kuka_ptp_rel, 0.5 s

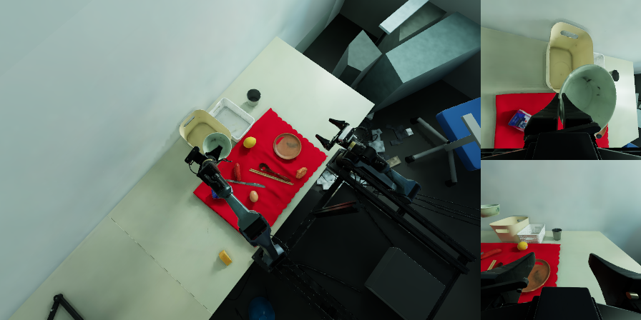R joints 2 1 0 -5 17 5, 178 -306 194, 98 -1 -19, -1 -100 -1, 100. L joints -9 119 -112 -18 63 -10, 495 155 233, 42 -33 -85, -1 -93 36, 4. Camera 195 311 1376, 16 -20 -97, -77 -64 1

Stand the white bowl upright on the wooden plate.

L: PTP_REL {A1 -8.69, A2 -3.81, A3 7.50, A4 1.96, A5 -4.18, A6 -5.84}
L: GRIP(0.0)
